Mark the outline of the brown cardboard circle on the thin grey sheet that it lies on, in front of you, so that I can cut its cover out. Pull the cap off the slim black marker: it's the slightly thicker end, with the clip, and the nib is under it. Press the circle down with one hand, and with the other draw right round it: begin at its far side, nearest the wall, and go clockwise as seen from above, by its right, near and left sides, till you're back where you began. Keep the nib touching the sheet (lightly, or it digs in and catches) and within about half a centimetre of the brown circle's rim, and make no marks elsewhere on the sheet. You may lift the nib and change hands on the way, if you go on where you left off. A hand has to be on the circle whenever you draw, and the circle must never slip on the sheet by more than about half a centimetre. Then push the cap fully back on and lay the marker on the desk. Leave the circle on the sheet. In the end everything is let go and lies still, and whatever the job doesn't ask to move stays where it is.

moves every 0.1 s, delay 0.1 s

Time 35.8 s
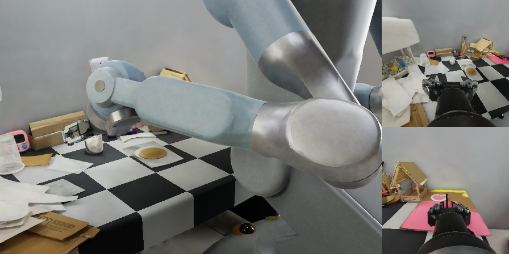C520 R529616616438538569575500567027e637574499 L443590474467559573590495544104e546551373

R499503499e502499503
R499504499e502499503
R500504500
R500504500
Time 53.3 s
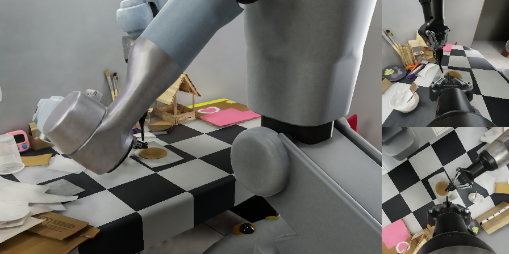C520 R463605536502600498401502483008e542508571 L467616528559550563574500432010e461559401

R500507502e498491500 L498506496
R501505503 L499509494
R501504501 L499509494
R500503500 L500508495
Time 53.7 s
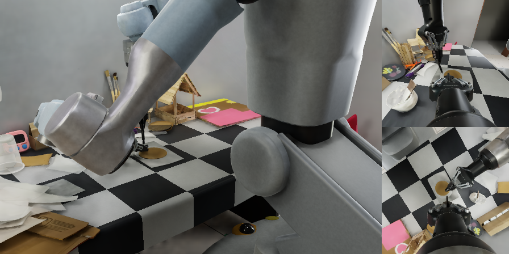C520 R463607537502600498401502483008e542507571 L467619528559550564574500432010e462559401

R500503500 L500506496
R500502499e499494500 L500508495
Re499493500 L500509494
R500500502 L500510493
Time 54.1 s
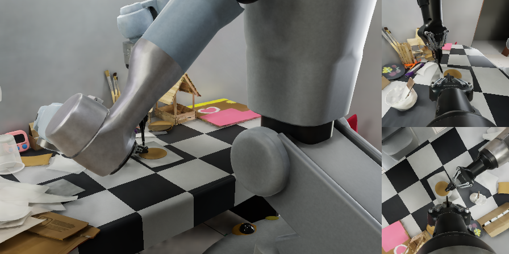C520 R463608537502600498401502483008e541506571 L467619527559549564573501432010e462559401

R501501501 L500511492
L500511492
L500511492
L500510493
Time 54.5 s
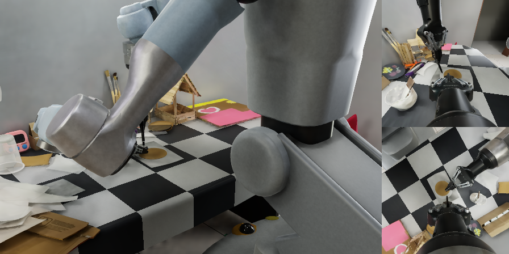C520 R463608537502600498401502483008e541505571 L467619527559549565573502432010e463560401

L500510493
L500510492
L500510492
L500510493
L500510493
L500513491
L500515490
L500517489497499499491
L500517488496499499491
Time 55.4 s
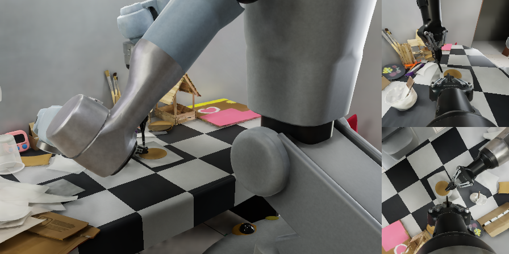C520 R463608537502600498401502483008e541505571 L467620527559548565573502432010e463560401

L500517488496499500491
L500517488496500500491
L500517488495500500491
L500517488495500500491
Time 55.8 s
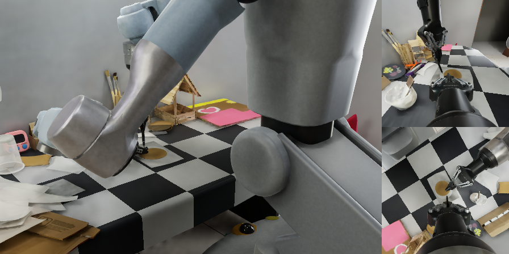C520 R463608537502600498401502483008e541505571 L467620527559547566574503433010e463560400

L500517489495500500491
L500517489495500500491
L500517488495500500491
L500517488495500500491
R500501500 L500517489495500500491
R500502500 L500517489495500500491
R500502500 L500517488495500500491
R500502500 L500517488495500500491
R499502501 L500517489495500500491
R499502501 L500517489495500500491
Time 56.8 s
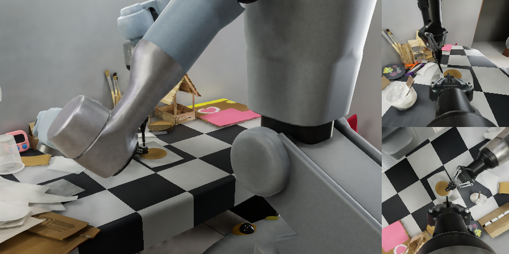C520 R463609537502600498401502483008e541506571 L467620527559547566574503432010e463560400

L500517488495499500491
L500517488495499500491
L500517488495500500491
L500517489495500500491
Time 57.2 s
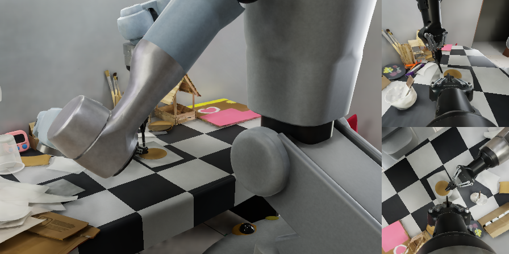C520 R463609537502600498401502483008e541506571 L467620527559547566574503433010e463560400

L500517489495500500491
L500517488495500500491
L500517488495500500491
L500517489495500500491
R500499500 L500517489495500500491
R500498500 L500517488495500500491
R502498501 L500517488495500500491
R504499502 L500517489495500500491
R505499503 L500517489495500500491
R505499503 L500517488495500500491
R506499504 L500517488495500500491
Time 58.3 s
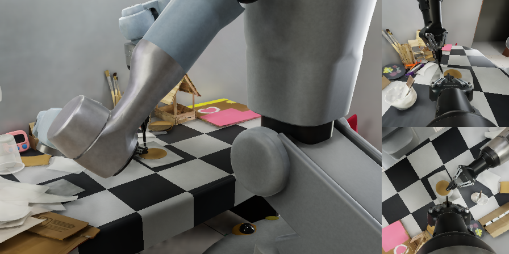C520 R464609538502600498402502483008e542506572 L467620527559547566574503432010e463560400

R506499503 L500517489495500500491
R506499503 L500517489495499500491
R506499502 L500517488495499500491
R506499502 L500517488495500500491
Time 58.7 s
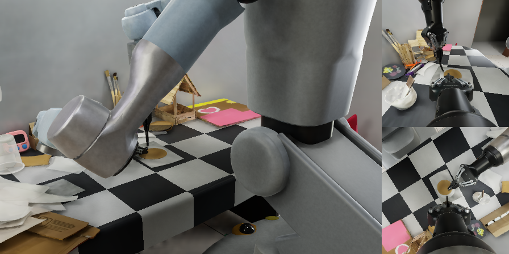C520 R466609539502600498401502483008e544505573 L467620527559547566574503433010e463560400

R505498502e503492503 L500517489495500500491
R504496501e502490502 L500517489495500500491
R504497501 L500517488495500500491
R504499500 L500517488495500500491
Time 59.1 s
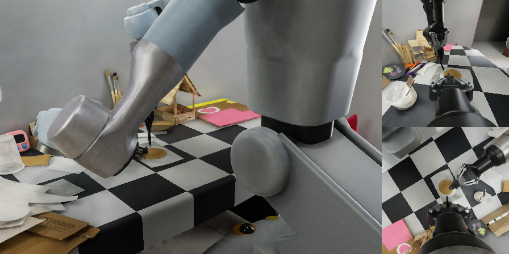C520 R467608539502600498402502483008e545503574 L467620527559547566574503433010e463560400

R506501501 L500517489495500500491
R506501500 L500517489495500500491
R504501500 L500517488495500500491
R505500500 L500517488495500500491
